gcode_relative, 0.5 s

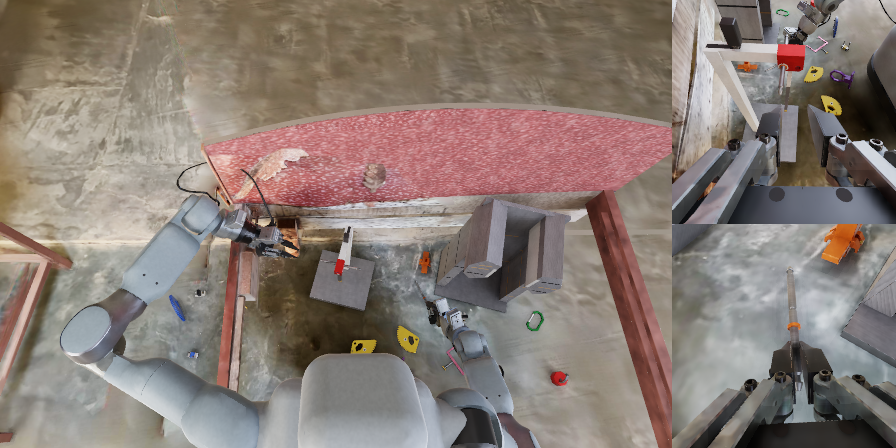R 385 -329 34, 63 25 -74, 37 -93 1, 8. L 442 142 465, -13 -76 -64, -98 18 0, 22. Camera 53 30 1549, 40 -1 -91, -1 -100 0

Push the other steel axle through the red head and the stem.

T1 G91 G1 X12.7 Y48.5 Z81.1 A-2.1 B1.6 C7.8 S0.0
T2 G91 G1 X0.0 Y0.0 Z0.0 A0.0 B0.0 C0.0 S22.4
